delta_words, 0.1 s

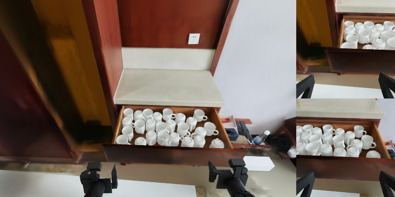R 309 606 294, 1 33 94, 100 -1 -1, 89. L -183 622 283, 0 37 93, 100 -1 0, 89. Base. Head 0 40. Camera 927, 0 64 76, 100 0 0

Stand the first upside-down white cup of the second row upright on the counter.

R right 0 open 1 L tipaway 0 B509499500
